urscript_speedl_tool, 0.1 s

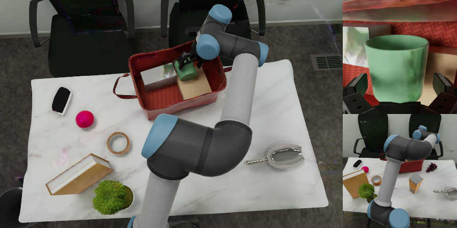R 86 995 503, -30 93 -22, 88 36 32, 85. Camera 1104, 1 96 28, 100 -1 0

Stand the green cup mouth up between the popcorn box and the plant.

speedl(in_tool([-0.001, 0.000, 0.046, 0.00, 0.00, 0.00]), a=5)
rq_move(1)
